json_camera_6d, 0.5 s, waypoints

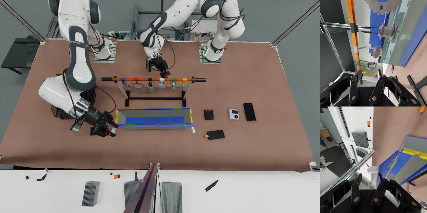R -235 126 673, 62 60 51, -2 -63 78, 60. L 57 -206 900, 44 81 -39, -6 47 88, 58. Camera 1050, 0 -31 -95
{"right": {"position": [-0.235, 0.126, 0.673], "rotation": [-0.788, 0.488, 0.375, -0.021, -0.630, 0.776], "gripper": 0.060}, "left": {"position": [0.057, -0.206, 0.900], "rotation": [-0.896, 0.362, -0.257, -0.065, 0.466, 0.883], "gripper": 0.058}}

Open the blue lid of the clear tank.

{"right": {"position": [-0.232, 0.146, 0.668], "rotation": [-0.802, 0.472, 0.367, -0.020, -0.635, 0.772], "gripper": 0.080}, "left": {"position": [0.056, -0.207, 0.900], "rotation": [-0.897, 0.366, -0.249, -0.058, 0.461, 0.885], "gripper": 0.058}}
